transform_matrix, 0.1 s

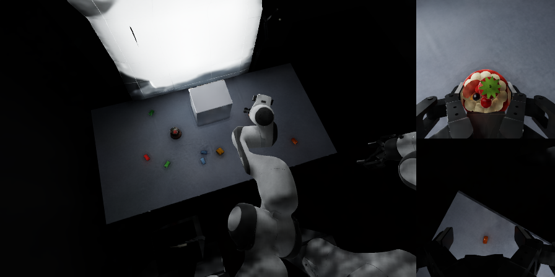R 353 -481 253, 13 7 -99, -53 85 -1, 85. L 730 -218 41, 42 -27 -87, -54 -84 0, 53. Camera 356 166 1009, 30 -9 -95, -29 -96 0
right matrix: -0.835 -0.533 0.134 0.353 -0.528 0.846 0.074 -0.481 -0.153 -0.009 -0.988 0.253; gripper: 0.085
left matrix: 0.730 -0.541 0.417 0.730 -0.470 -0.841 -0.268 -0.218 0.496 -0.001 -0.868 0.041; gripper: 0.053

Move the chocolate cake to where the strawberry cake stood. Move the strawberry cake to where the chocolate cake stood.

right matrix: -0.833 -0.533 0.148 0.345 -0.525 0.846 0.094 -0.493 -0.176 0.001 -0.984 0.259
left matrix: 0.737 -0.535 0.413 0.737 -0.472 -0.845 -0.253 -0.215 0.484 -0.009 -0.875 0.032; gripper: 0.013
